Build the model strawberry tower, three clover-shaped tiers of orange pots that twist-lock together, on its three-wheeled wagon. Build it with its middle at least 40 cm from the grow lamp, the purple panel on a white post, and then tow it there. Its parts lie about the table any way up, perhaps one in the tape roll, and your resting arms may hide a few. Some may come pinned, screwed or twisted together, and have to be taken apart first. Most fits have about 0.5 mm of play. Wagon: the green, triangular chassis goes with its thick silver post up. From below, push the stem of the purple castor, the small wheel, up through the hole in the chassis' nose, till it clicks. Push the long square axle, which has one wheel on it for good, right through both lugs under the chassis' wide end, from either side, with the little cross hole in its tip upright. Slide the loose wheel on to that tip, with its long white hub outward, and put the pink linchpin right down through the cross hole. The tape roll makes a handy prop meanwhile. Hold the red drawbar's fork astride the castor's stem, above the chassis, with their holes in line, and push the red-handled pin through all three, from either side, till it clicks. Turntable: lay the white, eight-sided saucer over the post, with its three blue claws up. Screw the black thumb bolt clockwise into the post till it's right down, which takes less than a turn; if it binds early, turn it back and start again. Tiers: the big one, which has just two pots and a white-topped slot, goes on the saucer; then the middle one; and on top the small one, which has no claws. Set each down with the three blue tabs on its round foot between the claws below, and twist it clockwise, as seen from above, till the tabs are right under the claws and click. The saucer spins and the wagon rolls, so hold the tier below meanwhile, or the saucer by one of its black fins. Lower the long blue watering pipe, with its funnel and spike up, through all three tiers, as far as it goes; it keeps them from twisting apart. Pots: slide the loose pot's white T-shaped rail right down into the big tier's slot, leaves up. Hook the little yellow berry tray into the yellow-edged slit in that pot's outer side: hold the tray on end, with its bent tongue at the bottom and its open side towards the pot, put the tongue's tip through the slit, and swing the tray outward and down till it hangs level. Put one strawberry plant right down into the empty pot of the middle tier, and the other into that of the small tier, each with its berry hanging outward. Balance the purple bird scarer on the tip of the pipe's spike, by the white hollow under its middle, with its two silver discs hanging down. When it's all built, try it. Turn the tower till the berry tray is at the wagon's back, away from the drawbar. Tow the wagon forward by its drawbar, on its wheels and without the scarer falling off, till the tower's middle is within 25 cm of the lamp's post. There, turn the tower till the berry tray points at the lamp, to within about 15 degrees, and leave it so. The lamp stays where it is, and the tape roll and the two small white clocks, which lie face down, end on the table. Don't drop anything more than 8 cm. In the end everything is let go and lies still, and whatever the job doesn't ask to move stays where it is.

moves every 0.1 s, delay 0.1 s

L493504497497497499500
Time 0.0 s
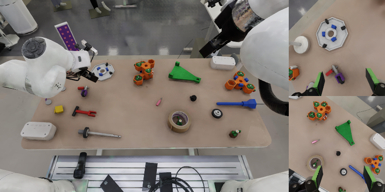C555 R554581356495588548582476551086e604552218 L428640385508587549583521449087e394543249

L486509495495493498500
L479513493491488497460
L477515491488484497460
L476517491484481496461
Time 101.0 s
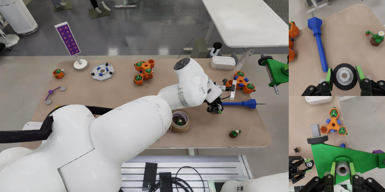C555 R640609358497598519597507477030e613549229 L585658345564576489466514407052e461580273

R460517513499501499490 L458488501520517508490
R452520516498501498490 L459489501521517508490e476469489
R446523519498501498490 L460489501521517508490e474470490
R445524520498502499490 L460490502522518508490
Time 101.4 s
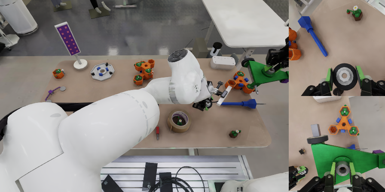C555 R621617364500599517597505477030e611547233 L569653346553585498442535427052e452568267

R446524520498503499490 L461490501521518508490
R445524520497503499490 L462490501522518507490
R445524520497502498490 L460489502521518507490
R446524519497502498490 L459488502521517507490
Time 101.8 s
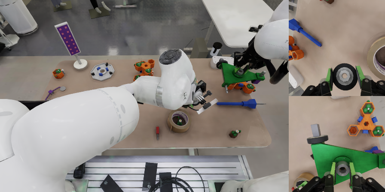C555 R598627372502599514596502474030e607545245 L553648347546588512422547459052e441557264

R446523520497503499490 L459489505519516507490
R445524520497503499490 L460490506518515506490
R446524521497502498490 L467495513514511505490e469486509
R445524520497502498490 L475498517511509503490e479492511
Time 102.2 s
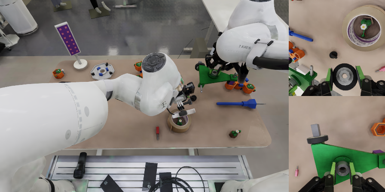C555 R575637380504599510596499471030e600544260 L537645350542587525412546488052e429550263

R450525518497502499490 L489503520507505502490
R455526517 L499506518504503501490
R468528513499501499490 L505504509
R477529509 L504500505
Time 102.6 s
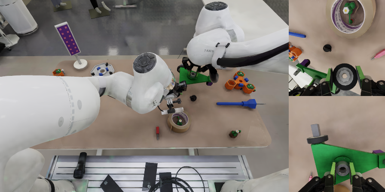C555 R556648387506600508595497469030e593547274 L534647357541586528410544496052e427550266

R491526505499501499490 L501497501
R498523503 L501498501
R502519500
R502519500
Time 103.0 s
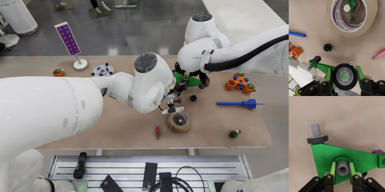C555 R553657388506600507595496469030e590549280 L534647357542586528411545496052e428550266

R502514502496500500490
R502509505492500501490
R502500508488500502490
R502496508488500503490
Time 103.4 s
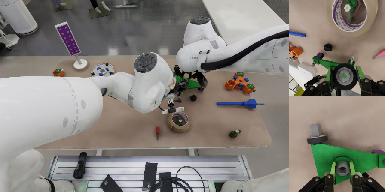C555 R554660389505600499595495469030e589551286 L535646357542586528411545496052e428550266

R503496507487500502490
R502496507488500503490
R502496508487500502490
R502497508487500503490
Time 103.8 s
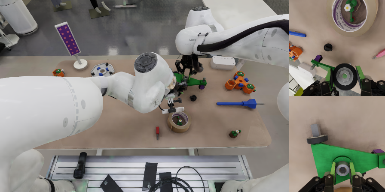C555 R554658392502598483595493470030e588556295 L535646357542586528411545496052e428550266

R502497508487500502490
R502497508487500503490
R502499507489500502490
R502500507491500502490
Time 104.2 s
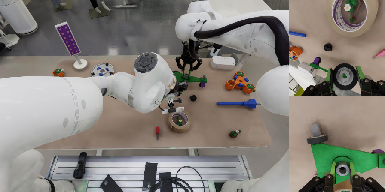C555 R555656395499594467595491471030e587563304 L535646357542586528411545497052e428550266

R502502504495500501490
R501503502
R501503500
R501503500
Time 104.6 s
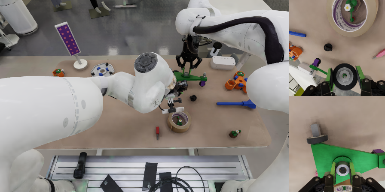C555 R555656397498593463596491472030e586567309 L535646357542586528411545497052e428550266

R501503500
R501503500
R501503500
R501503500
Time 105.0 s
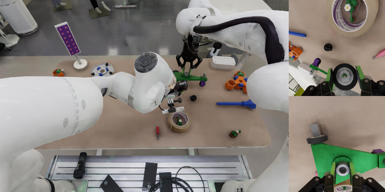C555 R555656396497593463596491472030e586567309 L535646357542586528411545496052e428550266

R501502500
R501502501
R500502501
R500501501
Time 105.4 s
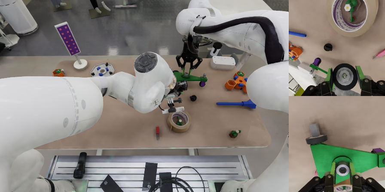C555 R555656396498593463596491472030e586567309 L535646357542586528411545496052e429551266

R500501501
R500501501
R500501501
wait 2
L502504508
L503508515
L505512522
L506511521
L506508517
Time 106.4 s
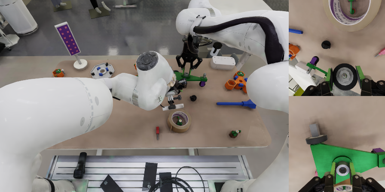C555 R555656396498593463596491472030e586567309 L536651365542586529411545496052e434554268

L504506514
L503502506
R500501502 L501501502
R500501502
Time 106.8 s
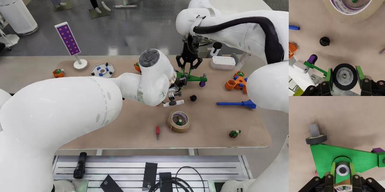C555 R555656396498593462596491472030e586567309 L537652368542586529411545496052e438556269

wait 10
L499500498500498501490
L498500496501497501490
L499501497502498501490
L499502499
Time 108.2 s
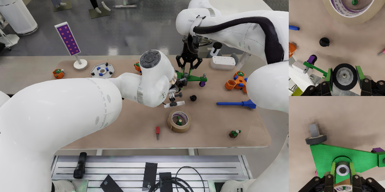C555 R555656396498593462596491472030e586567309 L537652367541586530410544495052e438556268

L498501501
hold
hold
hold
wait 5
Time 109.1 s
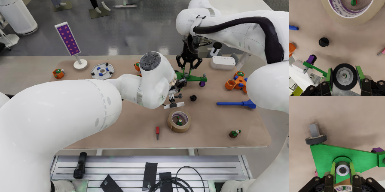C555 R555656396498593462596491472030e586567309 L537653367540586531410544495052e438556268

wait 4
L501501500501499500490
L502502500502498500490
L502502499
hold
hold
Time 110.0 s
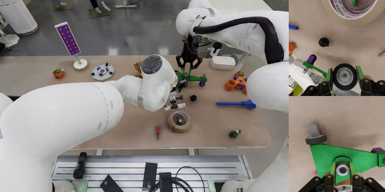C555 R555656396498593462596491472030e586567309 L537653366540586533410544494052e439556267

hold
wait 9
L500501502
L501501504499501500490
L502502507
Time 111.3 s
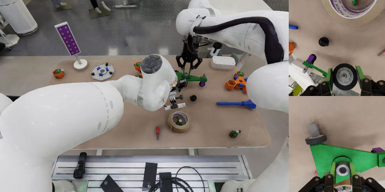C555 R555656396498593462596491472030e586567309 L537653367540586532410544494052e439556267

L502503508
L502505506
L502504505
L502502504
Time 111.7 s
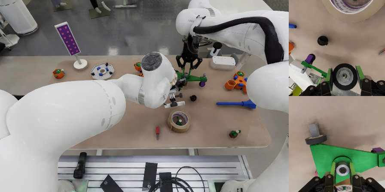C555 R555656396498593462596491472030e586567309 L538654369540586532410544494052e440557269

L501501502
hold
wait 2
L500500497501500499490
L500499495502500499490
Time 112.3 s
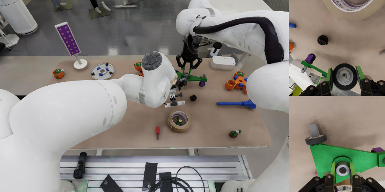C555 R555656396497593463596491472030e586567309 L538654370540586532410544495052e440557268

L499498492502500500490
L498497492
L497496493
L497497493
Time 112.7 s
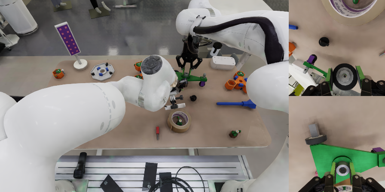C555 R555656396497593463596491472030e586567309 L538653367541585533410544496052e439557267

L498498495
L499499498
hold
hold
